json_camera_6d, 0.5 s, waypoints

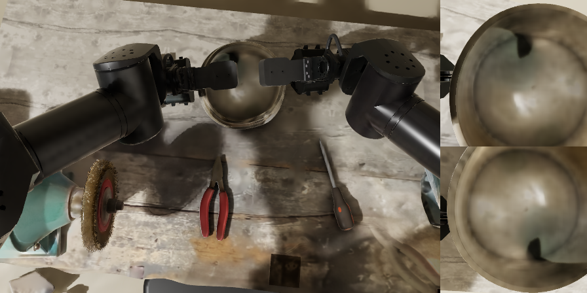R 147 -155 913, -30 -9 95, -7 -99 -12, 0. L -61 -137 909, 22 -14 97, 10 99 12, 0. Camera 883, 0 -29 -96
{"right": {"position": [0.147, -0.155, 0.913], "rotation": [-0.950, 0.107, -0.292, -0.075, -0.990, -0.119], "gripper": 0.000}, "left": {"position": [-0.061, -0.137, 0.909], "rotation": [0.970, -0.071, -0.232, 0.101, 0.987, 0.122], "gripper": 0.000}}

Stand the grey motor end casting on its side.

{"right": {"position": [0.114, -0.197, 0.904], "rotation": [-0.915, 0.247, -0.319, -0.137, -0.934, -0.329], "gripper": 0.000}, "left": {"position": [-0.066, -0.167, 0.894], "rotation": [0.973, -0.061, -0.222, 0.134, 0.934, 0.331], "gripper": 0.000}}
